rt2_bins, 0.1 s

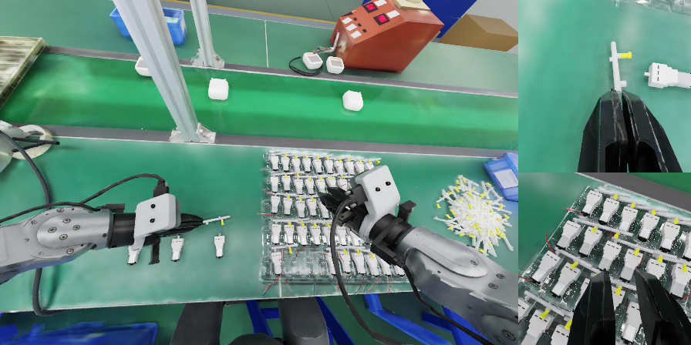R 248 -162 85, 72 33 -61, 41 -91 -1, 18. L 208 101 40, 15 -74 -65, -98 -21 0, 3. Camera 153 1 377, 44 -8 -89, -5 -100 7

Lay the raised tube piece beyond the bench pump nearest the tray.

0 128 127 127 129 127 126 196 128 129 123 128 128 128 255
